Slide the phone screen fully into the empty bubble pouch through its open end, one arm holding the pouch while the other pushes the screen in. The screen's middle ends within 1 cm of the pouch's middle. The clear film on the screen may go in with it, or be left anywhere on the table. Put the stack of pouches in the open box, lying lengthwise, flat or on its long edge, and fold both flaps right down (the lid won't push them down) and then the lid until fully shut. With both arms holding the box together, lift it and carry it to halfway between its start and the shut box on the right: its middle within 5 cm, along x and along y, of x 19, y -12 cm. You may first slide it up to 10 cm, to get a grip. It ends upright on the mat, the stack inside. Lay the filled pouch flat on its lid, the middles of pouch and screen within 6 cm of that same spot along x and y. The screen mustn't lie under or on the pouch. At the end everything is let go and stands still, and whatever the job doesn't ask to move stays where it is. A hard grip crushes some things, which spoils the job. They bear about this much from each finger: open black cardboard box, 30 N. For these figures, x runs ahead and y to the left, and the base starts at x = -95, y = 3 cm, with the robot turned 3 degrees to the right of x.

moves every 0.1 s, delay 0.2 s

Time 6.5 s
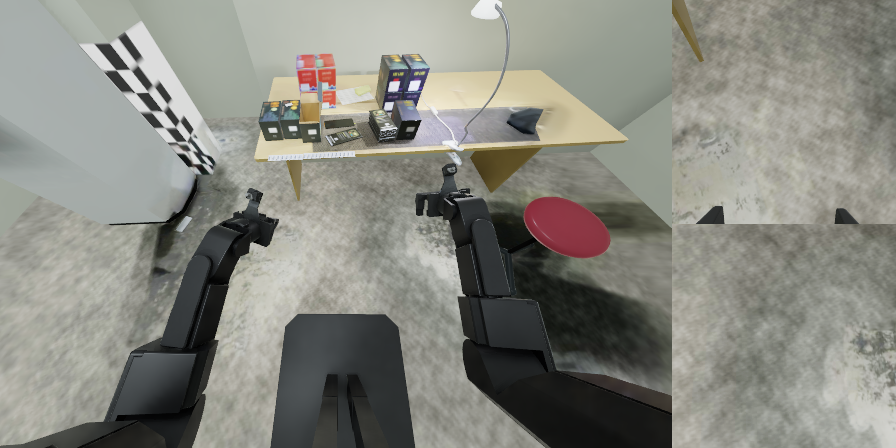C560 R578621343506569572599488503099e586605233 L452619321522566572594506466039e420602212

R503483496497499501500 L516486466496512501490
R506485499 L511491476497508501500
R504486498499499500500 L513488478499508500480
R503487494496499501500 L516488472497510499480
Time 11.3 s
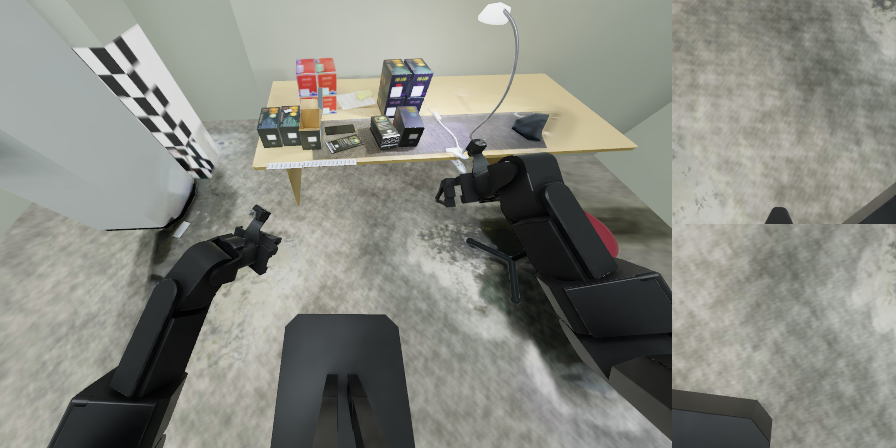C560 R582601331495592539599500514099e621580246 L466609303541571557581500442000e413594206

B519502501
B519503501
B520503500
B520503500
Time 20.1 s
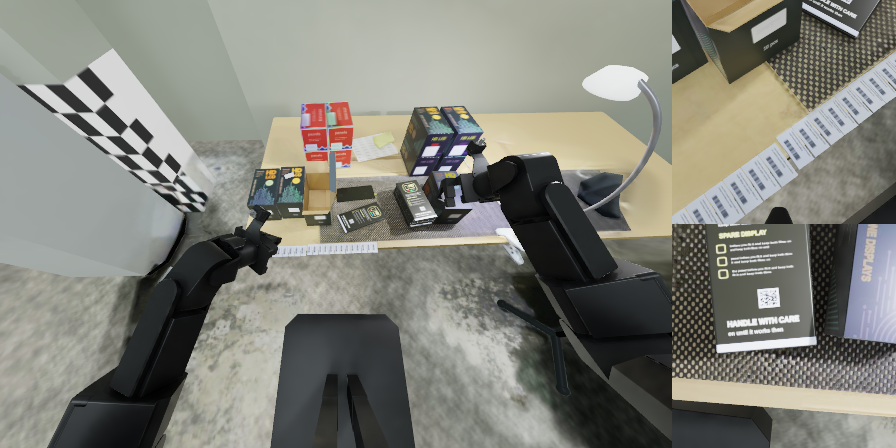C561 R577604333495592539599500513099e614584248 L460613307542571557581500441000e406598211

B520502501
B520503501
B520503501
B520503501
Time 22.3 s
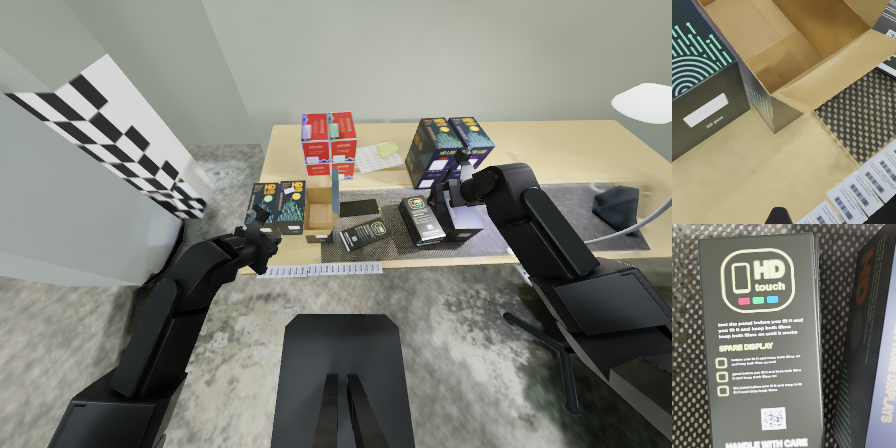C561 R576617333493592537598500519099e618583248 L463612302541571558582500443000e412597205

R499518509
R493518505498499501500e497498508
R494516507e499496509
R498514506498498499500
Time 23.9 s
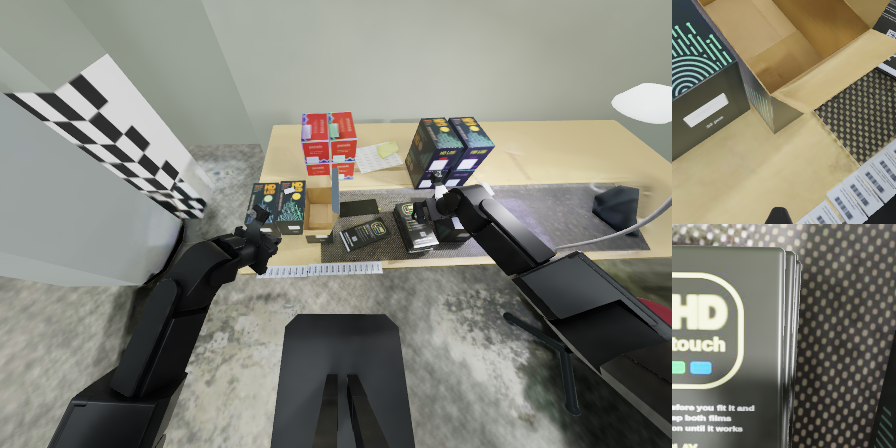C561 R575636338493594534597500522099e616584253 L463612302541571558582500443000e412597205

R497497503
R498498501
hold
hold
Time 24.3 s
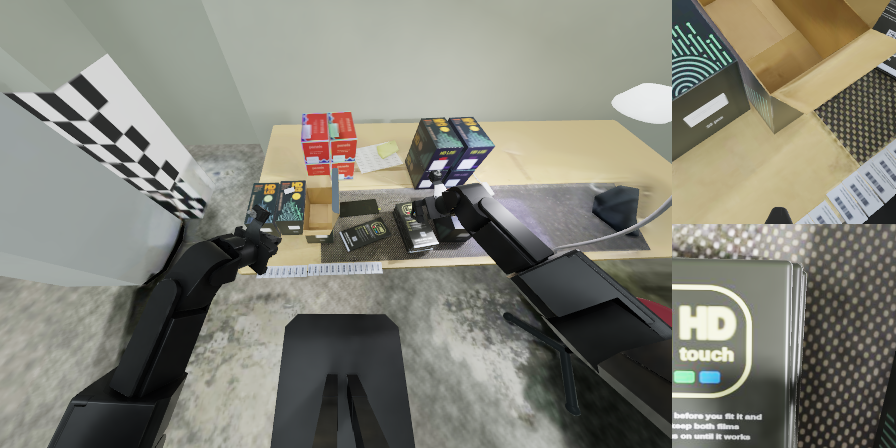C561 R574635339492594534597500523099e615584254 L463612302541571558582500443000e412597205

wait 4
R495499496501500500500
R490499491503500500500
R484499485504500501500
R482503479503500502500
R482505477502499502500
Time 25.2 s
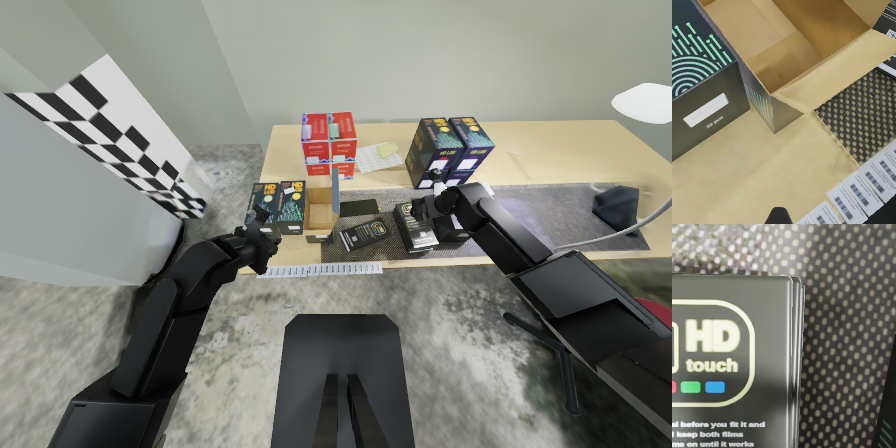C561 R572634338493591540598498521099e614586252 L463612302541571558582500443000e412597205

R484503480502500502500
R489501486
R493502489
R498502493
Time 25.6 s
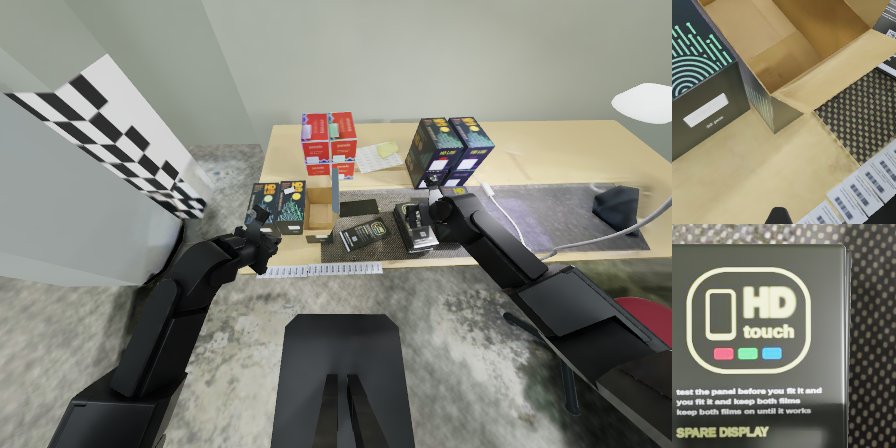C561 R567634334492590543598499521099e613588248 L463612302541571558582500443000e412597205

R499503493
R499509493
R499513493
R500514493
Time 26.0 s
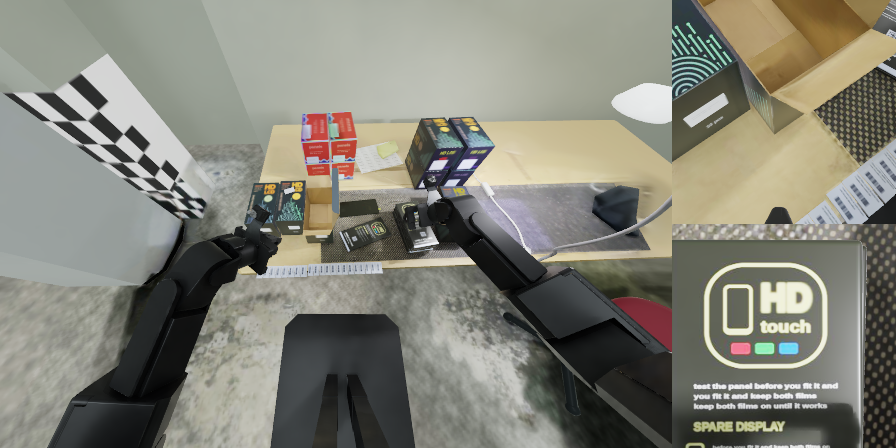C561 R567634334492590544598499521099e613588248 L463612302541571558582500443000e412597205

R501514493
R501514493
R501514493
R501514493
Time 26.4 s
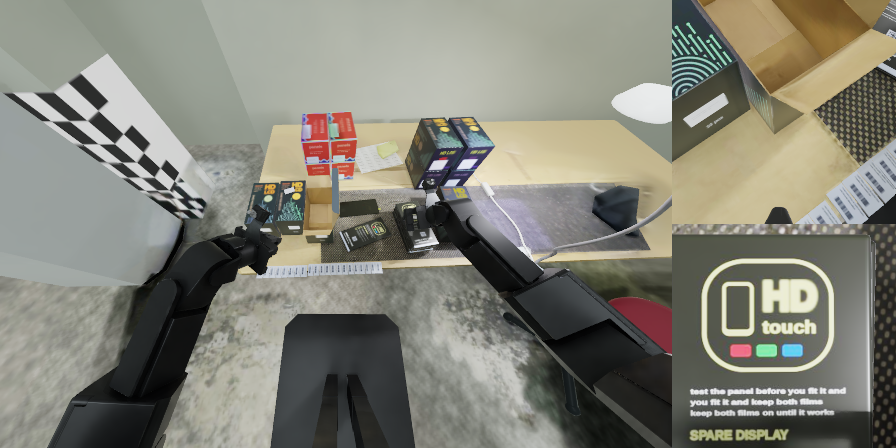C561 R567637334491589544598499520099e613589247 L463612302541571558582500443000e412597205

R502511493
R501511493
R501510494
R500509493
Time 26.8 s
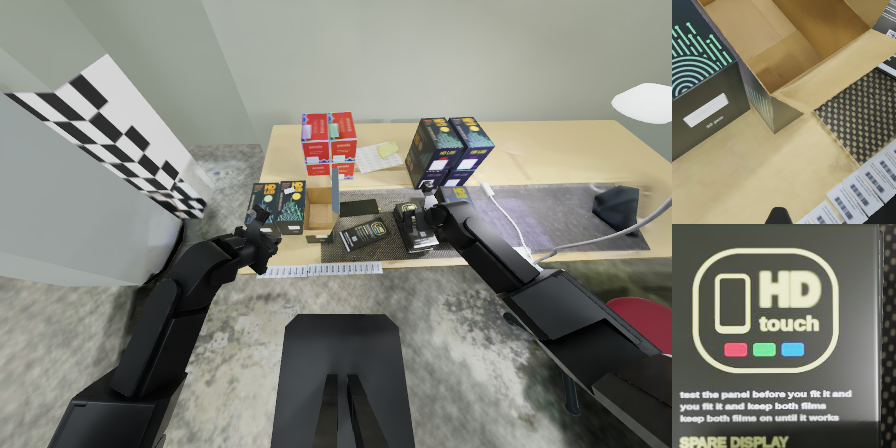C561 R567639334491589544598499520099e612589247 L463612302541571558582500443000e412597205

R501507493
R501506493
R501506493
R501506494499500500468
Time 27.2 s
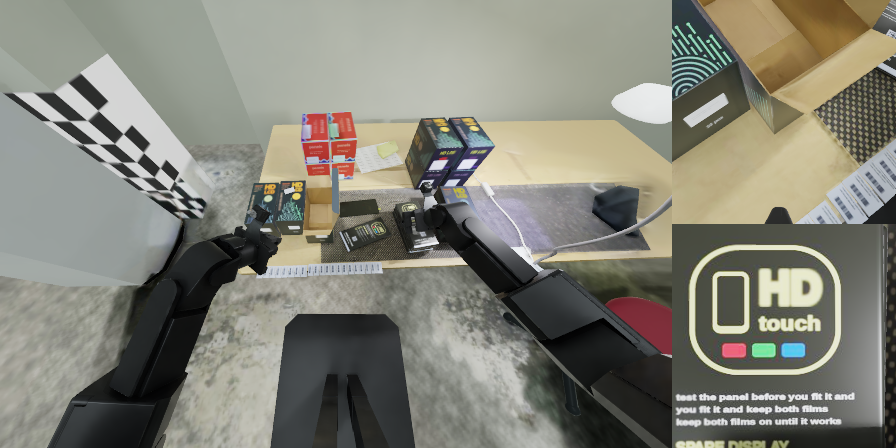C561 R567640334491590544598499520099e612590247 L463612302541571558582500443000e412597205

R501504496499500500468
R500501497499500500482
R500500499499500500487
R500500499500500500487
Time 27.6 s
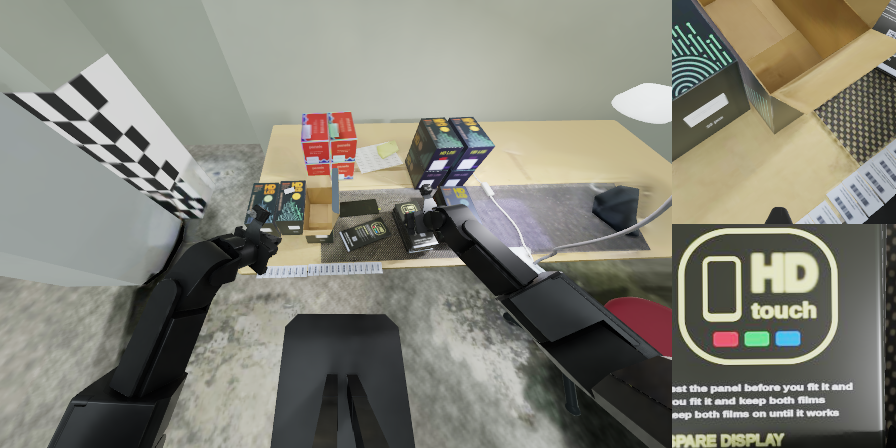C561 R567641333491590543598500521082e612590246 L463612302541571558582500443000e412597205

R500500499500500500487
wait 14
R500487499
R500473499
R496459503
R495449509504499500490
R485441517506500501490
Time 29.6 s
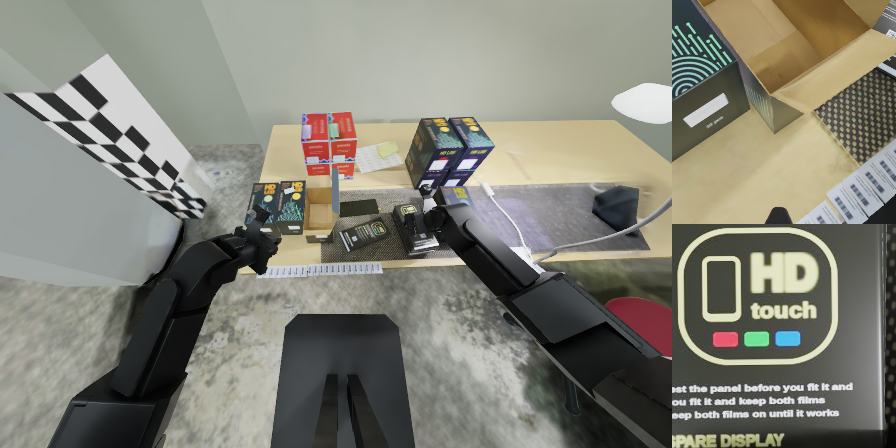C561 R565636329492592537598500521082e612589248 L463612302541571558582500443000e412597205

R476433527508501502490
R466431531508501503490
R460434528508500503490
R460436525507499503490e486485548
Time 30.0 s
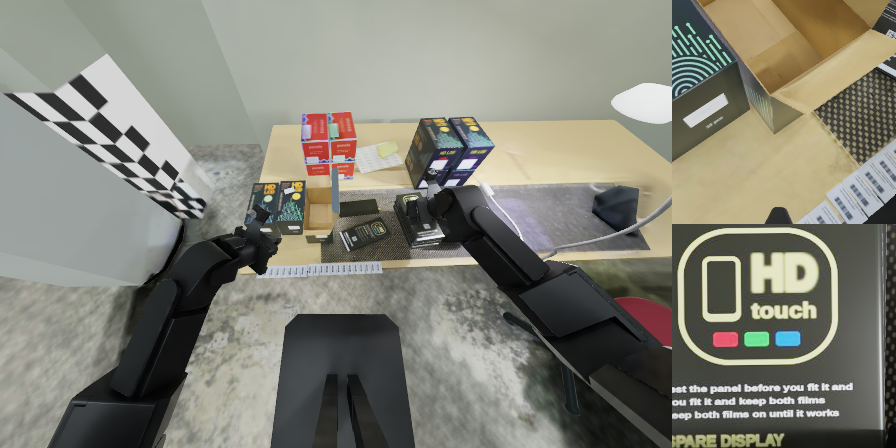C561 R560620333494592539599500516082e611587255 L463612302541571558582500443000e412597205

R463437523507500503490e491474553
R465435525508500502490
R464437523507499502490
R462443519506498499490e496426570
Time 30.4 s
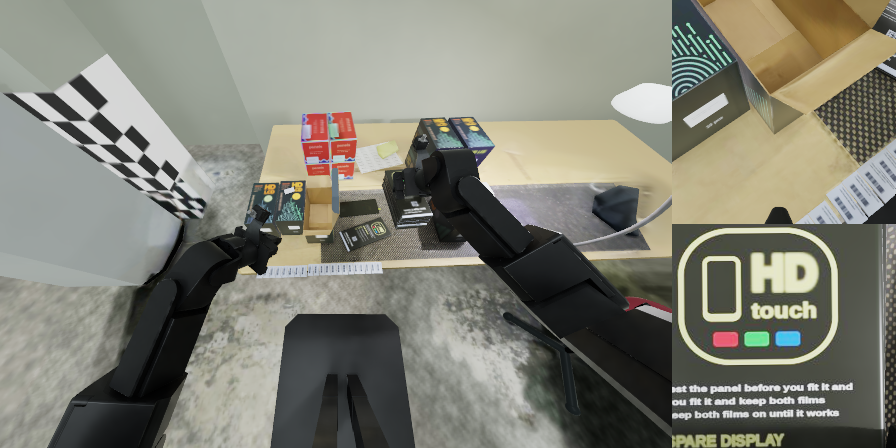C561 R546602340491590542599504512082e605579273 L463612302541571558582500443000e412597205

R464448517506499498490e486429561
R462465510505498498490
R458479506504498500490
R461490502502498500490
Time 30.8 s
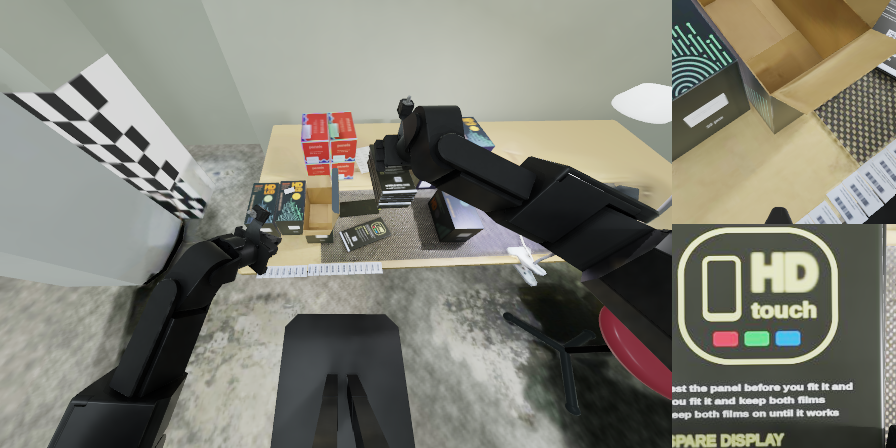C561 R531586345492589545599504511082e600560295 L463612302541571558582500443000e412597205

R466488504503499500490
R466482508504500500490
R465485506503499500490e468474522
R464485506503499500490
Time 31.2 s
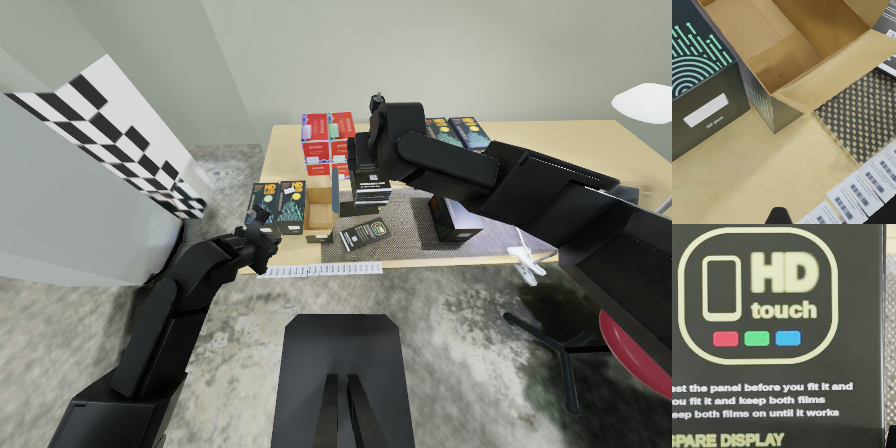C561 R514587343490589544599505512082e585554304 L463612302541571558582500443000e412597205

R465484507504500500490
R465486506504500500490
R465487505504499500490e466478514
R465486507504500500490e466475513
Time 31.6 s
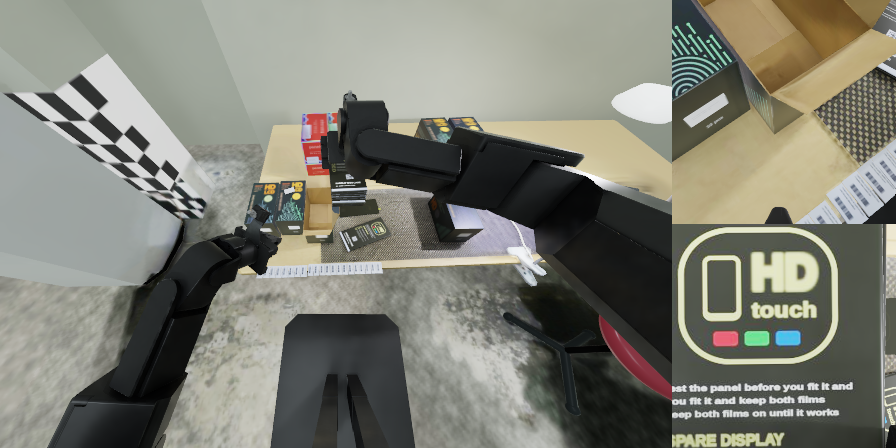C561 R500587342490589544599505512082e572550310 L463612302541571558582500443000e412597205

R473482509504500500490
R474486506503500501490
R475489506503501501490
R471490506503501501490e471483505
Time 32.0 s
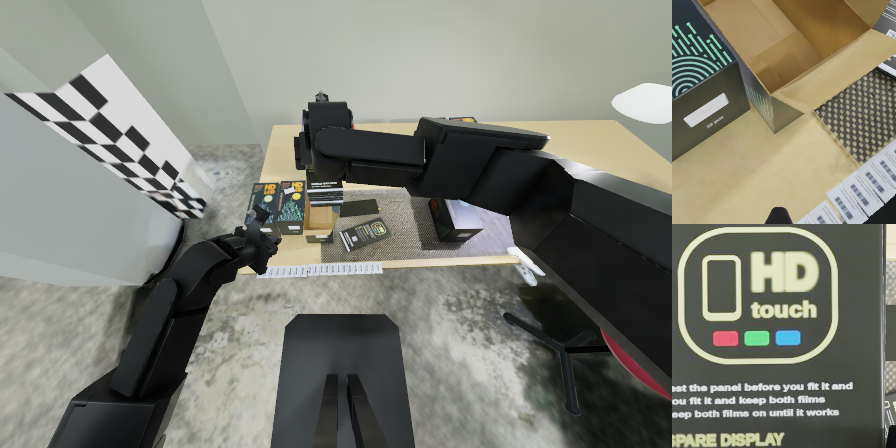C561 R489586343490589545599505512082e560547312 L463612302541571558582500443000e412597205

R468490503e469482504
R473488506505500500490
R475493507505501501490
R490507505505503503490
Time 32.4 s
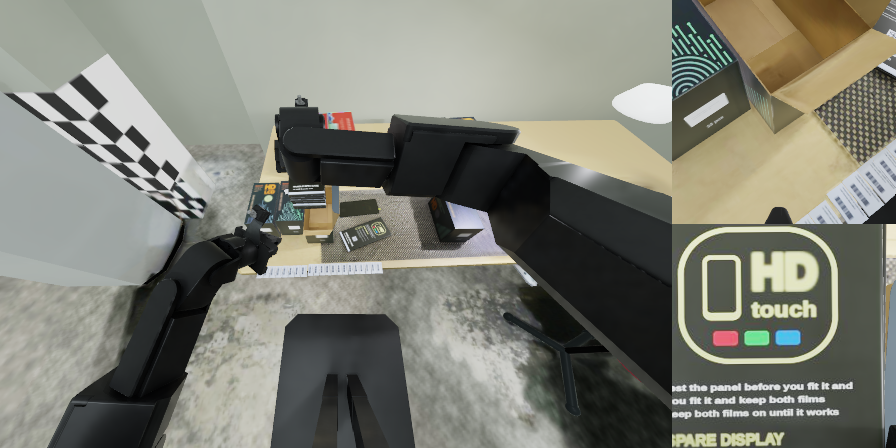C561 R478587342489588546599506512082e551547312 L463612302541571558582500443000e412597205

R503520500503503504490
R513529496500503504490
R517524501502504503490
R510507502502502503490
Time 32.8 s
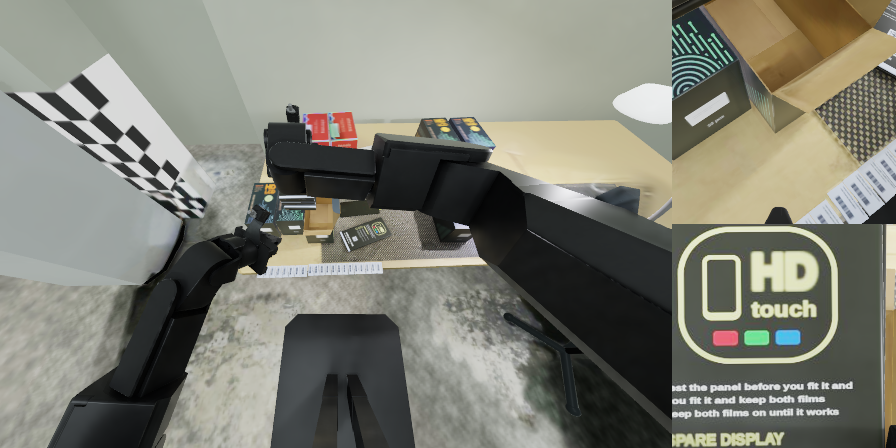C561 R477597343489585552599509508082e548555308 L463612302541571558582500443000e412597205

R508504501501501502490
R509503503503501502490
R513508502502502502490e512521488
R509505500e509517490
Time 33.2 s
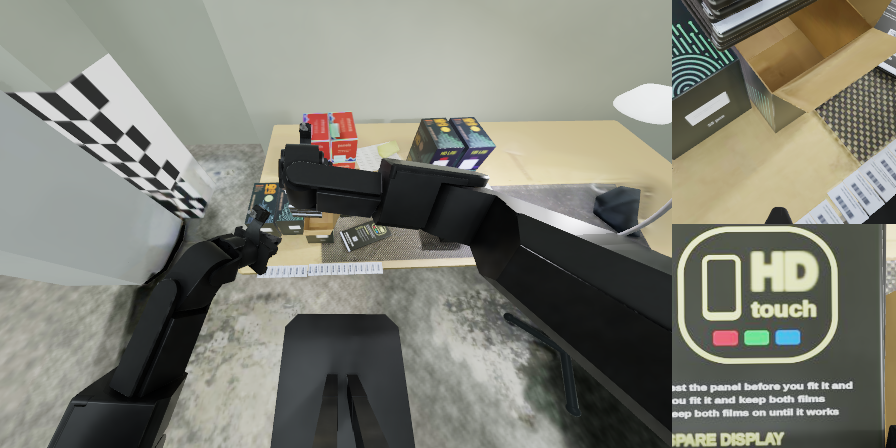C561 R480601343488584554599510506082e551563305 L463612302541571558582500443000e412597205

R506504499499502502490
R507498504
R508499504
R509501504
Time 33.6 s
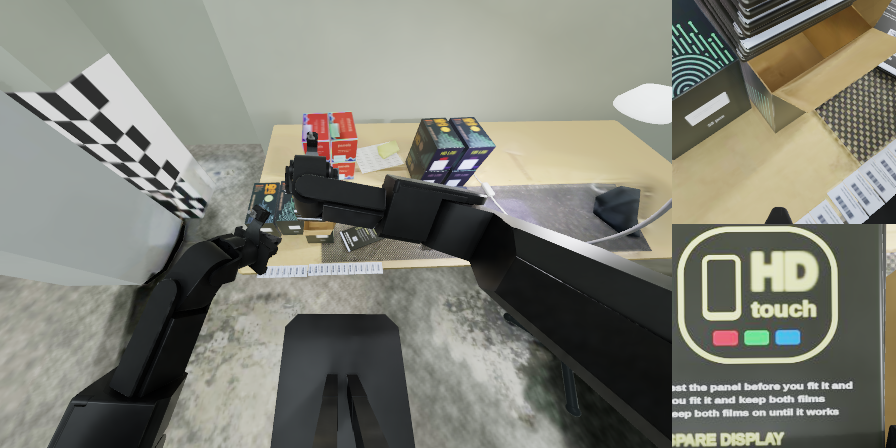C561 R482605342489583554599511504082e554569302 L463612302541571558582500443000e412597205

R507499503501501502490e506511492
R507499503e505512491
R507502501
R506499503
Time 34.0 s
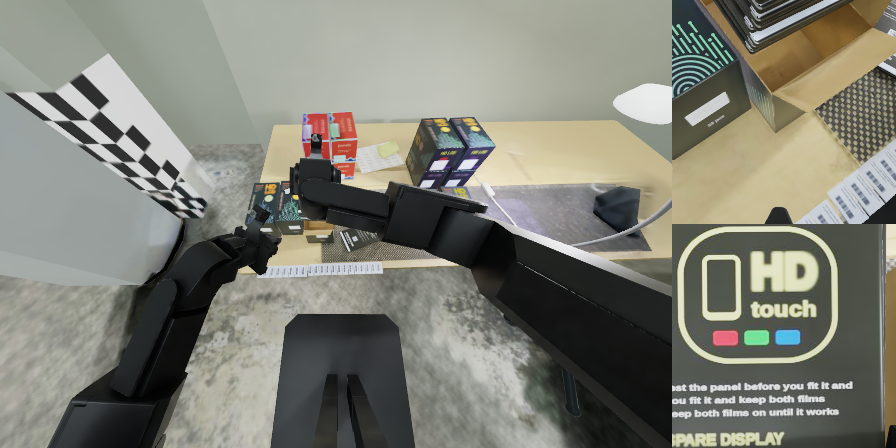C561 R484607342488583555599511504082e556573299 L463612302541571558582500443000e412597205

R505494505
R503493504
R503494504
R503494504
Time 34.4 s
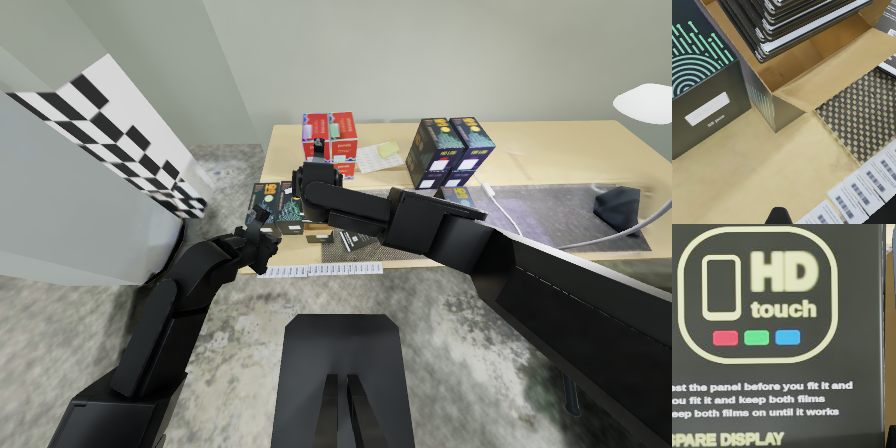C561 R485609342488583554599511504082e556575298 L463612302541571558582500443000e412597205

R503494504
R502494503
R500494502
R499494502
R500496502
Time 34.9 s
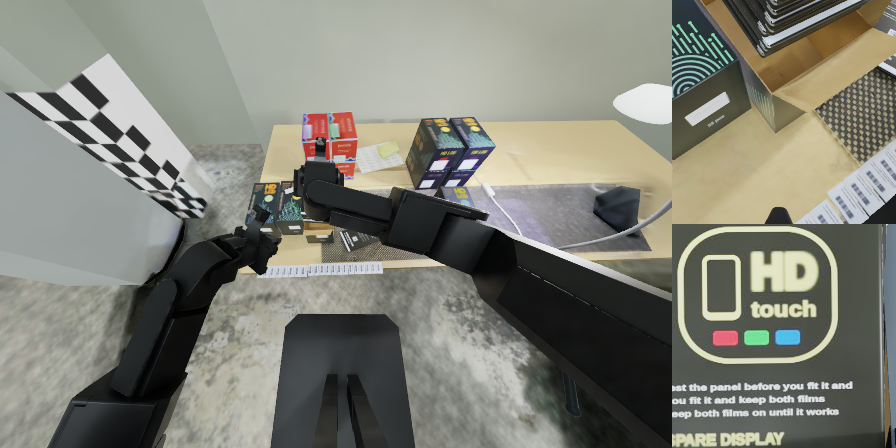C561 R486608342488583554599512503082e557575298 L463612302541571558582500443000e412597205

R500497501
R500497501
R500497501
R500497501
R500497501
R500497501
R500497501
R500498501
R500498501
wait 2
